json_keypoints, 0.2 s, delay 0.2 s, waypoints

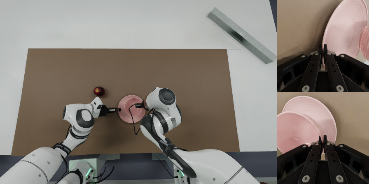R 479 -47 102, -6 24 -97, 8 -97 -24, 6. L 456 117 24, 4 -71 -70, 4 -70 71, 6. Camera 444 -6 887, 16 -2 -99, 0 -100 2
{"right": {"points": [486.2, -75.2, 218.8, 478.2, -34.1, 105.6, 480.4, -59.4, 99.3]}, "left": {"points": [451.2, 202.2, 108.2, 456.8, 107.9, 33.2, 455.8, 126.0, 14.8]}}

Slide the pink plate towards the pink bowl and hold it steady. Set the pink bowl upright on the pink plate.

{"right": {"points": [475.8, -67.7, 196.1, 472.5, -29.7, 81.9, 473.8, -49.3, 77.1]}, "left": {"points": [452.4, 196.8, 107.3, 459.7, 104.7, 29.9, 458.7, 118.8, 15.7]}}
